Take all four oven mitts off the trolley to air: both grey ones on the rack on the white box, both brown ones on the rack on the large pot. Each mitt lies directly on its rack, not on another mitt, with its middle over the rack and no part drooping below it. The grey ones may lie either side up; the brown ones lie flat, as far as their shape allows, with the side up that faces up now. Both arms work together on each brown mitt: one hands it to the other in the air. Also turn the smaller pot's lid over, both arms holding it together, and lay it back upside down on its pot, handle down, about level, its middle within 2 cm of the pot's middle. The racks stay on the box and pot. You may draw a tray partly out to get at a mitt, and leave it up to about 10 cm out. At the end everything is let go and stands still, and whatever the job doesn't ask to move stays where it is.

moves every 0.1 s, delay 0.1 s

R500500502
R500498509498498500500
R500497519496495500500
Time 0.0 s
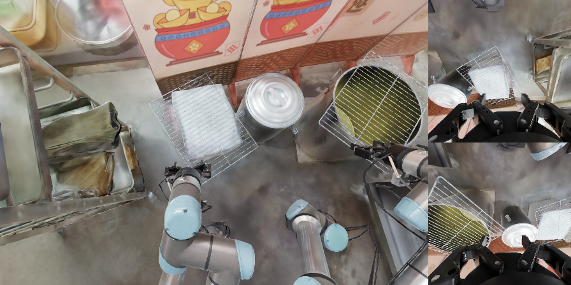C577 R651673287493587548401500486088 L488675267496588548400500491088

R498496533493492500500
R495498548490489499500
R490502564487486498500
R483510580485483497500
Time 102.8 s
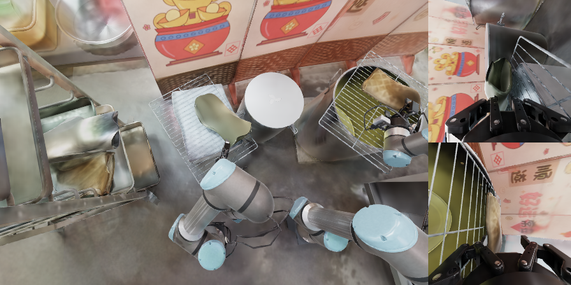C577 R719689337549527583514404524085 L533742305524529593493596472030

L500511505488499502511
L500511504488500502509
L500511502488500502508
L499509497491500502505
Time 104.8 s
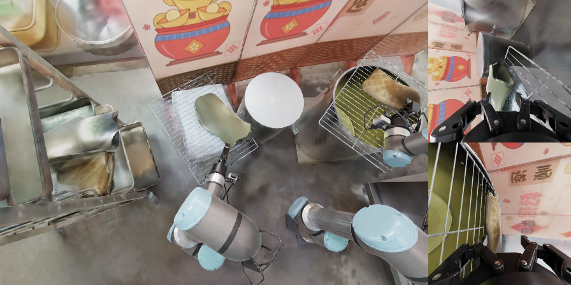C577 R719689337549527583514404524085 L530739294530542586486591460064

L499482494499508500514
L499482494499508500514
L499482494499507500513
L499484495499506500510
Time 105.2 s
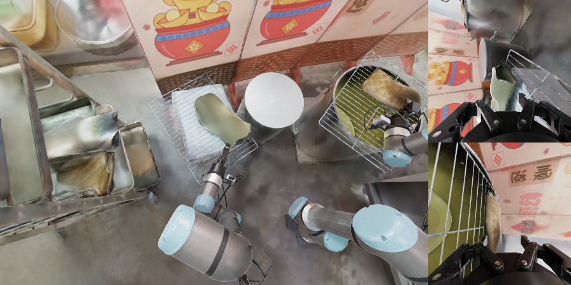C577 R719689337549527583514404524085 L530735293535543583483590461078

L499487496499505500509
L499491498499503500500
L499495499
L499498500
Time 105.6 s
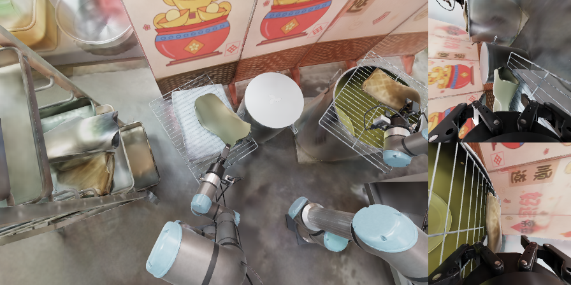C577 R719689337549527583514404524085 L530731292539543581481590462087

hold
hold
hold
hold
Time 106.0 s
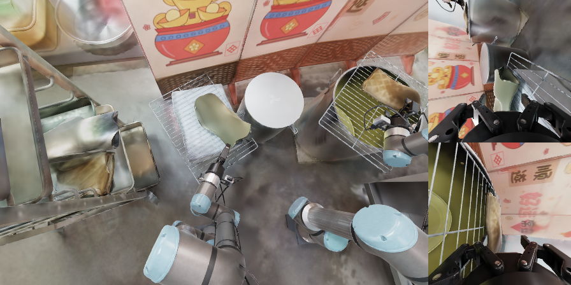C577 R719689337549527583514404524085 L530731292540543581481590462088

hold
hold
hold
hold
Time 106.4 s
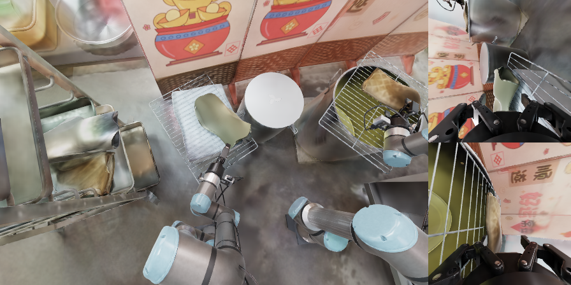C577 R719689337549527583514404524085 L530731292539544581481590461088

R498499502500499500500
R493496509501496501500
R484491518502492501500
R472485530504487502500
R459478542506481502500
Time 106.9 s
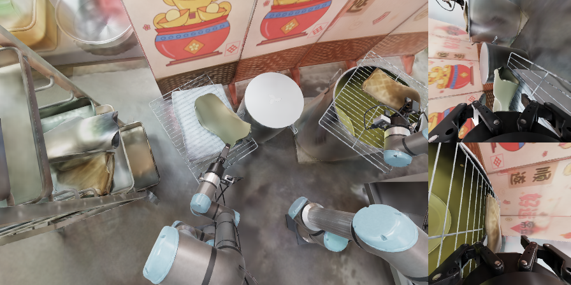C577 R717689339546527584514404523085 L530731292539543581481590461088

R445471551508475503500
R430465558510470504500
R416459561511465504500
R402454560512460504500
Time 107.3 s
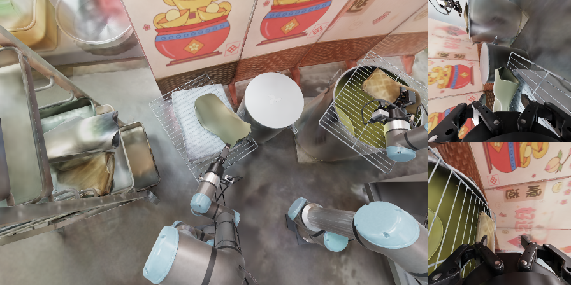C577 R705682350529522593512403520085 L530731292539543581481590461088

R390450555512456504500
R412461540509465503500
R405459533509463503500
R397458524509460503500
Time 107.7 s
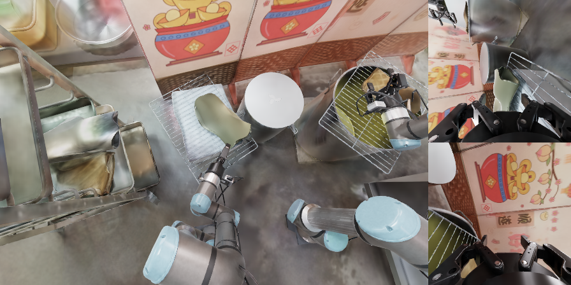C577 R682671364496514599509401514085 L530731292539543581481590461088

R383455517509454503500
R372453506509449503500
R399464500507459502500
R399466489507457501500
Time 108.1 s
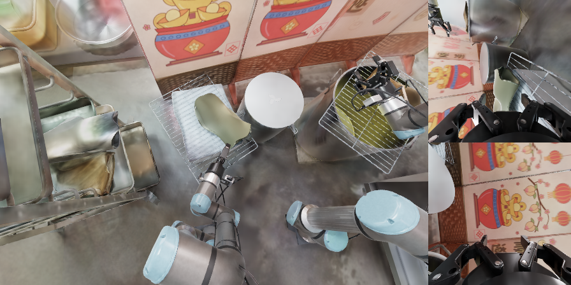C577 R656661369462506592508401510085 L530731292539543581481590461088

R400468478506456501500
R396469466506452500500
R395471454506448499500
R401476444505447498500
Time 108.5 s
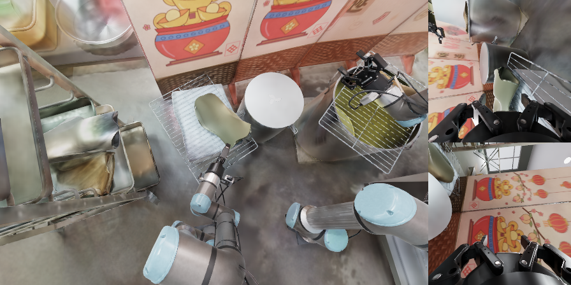C577 R631653365431501572506400507085 L530731292539543581481590461088

R412481437505448497500
R425486433504450496500
R438491432504452495500
R451495433503456495500
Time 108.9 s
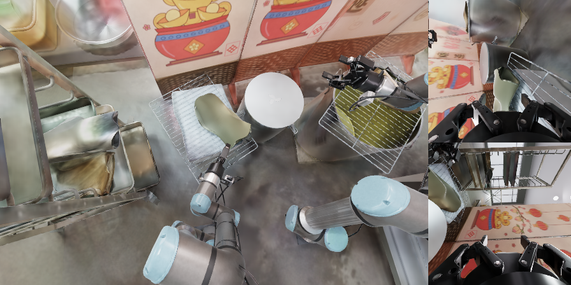C577 R609647351407500537501400504085 L530731292539543581481590461088

R462498437502460495500
R472501444502465495500
R480502452502471495500
R487503462501477496500
